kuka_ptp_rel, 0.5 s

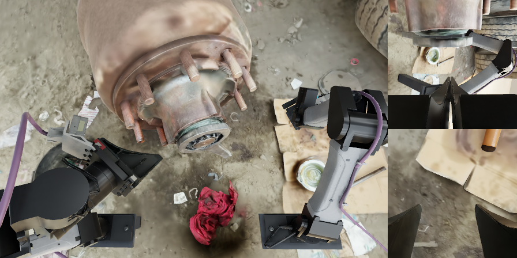R joints -11 140 62 23 16 51, 446 -414 195, 50 -37 -79, -83 -46 -31, 70. L joints -67 55 70 -51 -28 -89, 156 68 659, 71 -47 -52, 22 -55 80, 0. Camera 68 -42 1060, 34 7 -94, 0 -100 -7

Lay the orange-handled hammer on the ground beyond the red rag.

R: PTP_REL {A1 -3.77, A2 24.86, A3 34.75, A4 -9.58, A5 14.98, A6 -4.67}
R: GRIP(70.1)
L: PTP_REL {A1 0.21, A2 0.05, A3 0.43, A4 -0.53, A5 0.01, A6 -0.18}
